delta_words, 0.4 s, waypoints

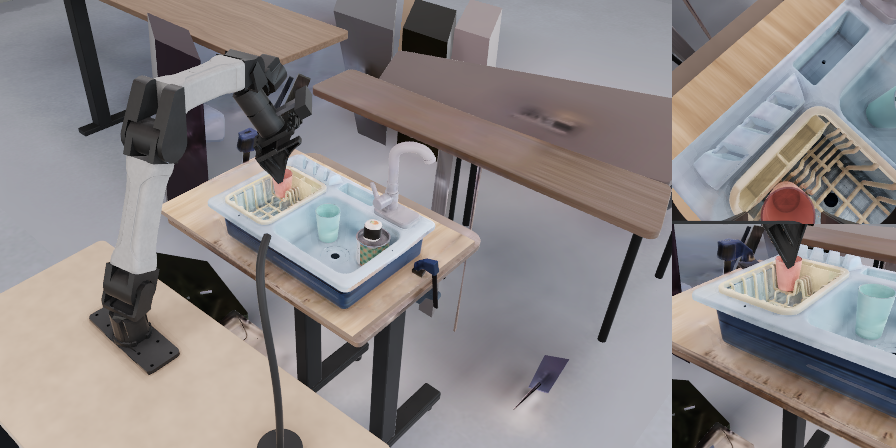R -120 772 1212, 50 87 -1, 2 -2 -100, 61. Camera 881, 0 60 80, 100 0 0

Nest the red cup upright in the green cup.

R right 4 down 3 near 1 cw 1 tipleft 1
